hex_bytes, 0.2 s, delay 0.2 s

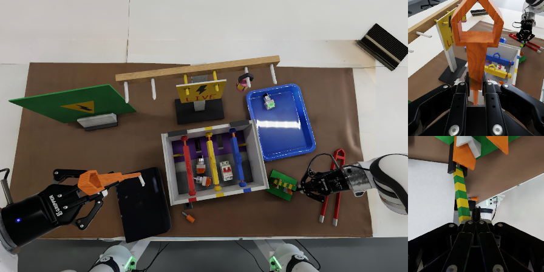R 362 724 -99, -80 54 -28, 35 4 -94, 0. L -201 432 -38, 74 52 43, 52 -2 -86, 20. Camera 866, 2 99 15, 100 -2 0

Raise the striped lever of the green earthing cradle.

7C57A58558008007EFFFC800800800800800800FF0
